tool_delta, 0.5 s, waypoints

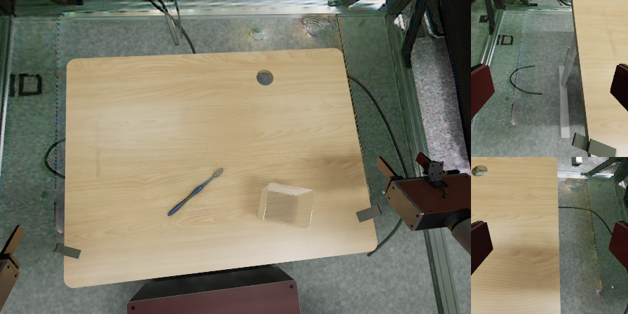R 406 557 106, -7 68 73, 99 -2 11, 84. L -420 605 -45, -7 68 73, 99 0 10, 84. Base. Camera 749, 9 98 19, 100 -9 0

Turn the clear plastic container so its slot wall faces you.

R501500500 L500500500 B523494500
